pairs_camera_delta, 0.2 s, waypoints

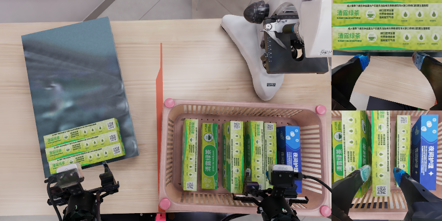R 240 162 603, 2 -43 90, 100 4 -1, 46. L -202 151 608, -17 -50 85, 97 -25 5, 80. Camera 714, 0 -13 -99

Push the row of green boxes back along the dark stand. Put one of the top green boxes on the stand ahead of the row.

R: position x=-1 y=+1 z=+12 rotation rx=+0.1 ry=-0.4 rz=-0.3 grip=-5 | L: position x=-3 y=-21 z=+1 rotation rx=+0.6 ry=+0.5 rz=+1.0 grip=-1
